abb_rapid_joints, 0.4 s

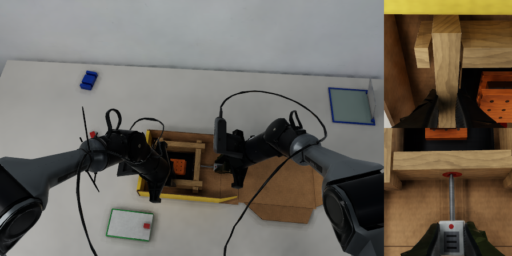R joints 18 111 -58 48 41 -109, 312 -85 33, 1 51 -86, 100 -1 0, 17. L joints -34 107 -60 -30 37 -101, 263 38 38, 0 -35 -94, 100 -2 0, 14. Camera 14 -31 821, 45 3 -89, 6 -100 0
T_ROB_R: MoveAbsJ [17.7,111.2,-58.4,48.2,40.6,-109.5], vmax, fine, tool0;
T_ROB_R: g_MoveTo 17.4;
T_ROB_L: MoveAbsJ [-33.6,107.5,-59.6,-30.2,36.7,-101.2], vmax, fine, tool0;
T_ROB_L: g_MoveTo 13.6;

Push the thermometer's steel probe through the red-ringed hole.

T_ROB_R: MoveAbsJ [18.6,111.8,-58.7,48.5,39.9,-108.7], vmax, fine, tool0;
T_ROB_R: g_MoveTo 3.8;
T_ROB_L: MoveAbsJ [-33.4,107.9,-59.5,-30.2,36.9,-101.3], vmax, fine, tool0;
T_ROB_L: g_MoveTo 3.3;
